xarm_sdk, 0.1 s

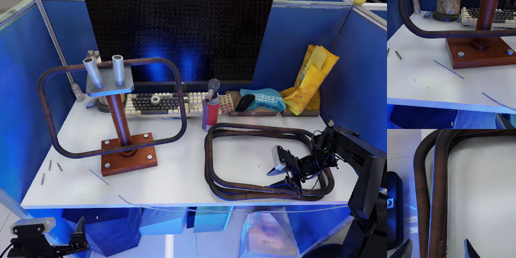R 365 -302 92, 8 71 -70, 98 -17 -6, 41. L 247 292 138, 97 -2 -25, 0 -100 5, 88. Camera -3 2 719, 69 -8 -72, -8 -100 4
right.set_servo_cartesian([365.1, -302.2, 91.5, -175.1, -45.5, 76.6])
right.set_gripper_position(398)
left.set_servo_cartesian([247.1, 291.9, 138.3, 168.0, -75.0, 11.5])
left.set_gripper_position(850)

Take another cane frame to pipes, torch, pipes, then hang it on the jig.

right.set_servo_cartesian([357.7, -307.8, 89.2, -171.4, -45.7, 74.2])
right.set_gripper_position(411)
left.set_servo_cartesian([247.2, 291.9, 138.4, 168.0, -75.0, 11.5])
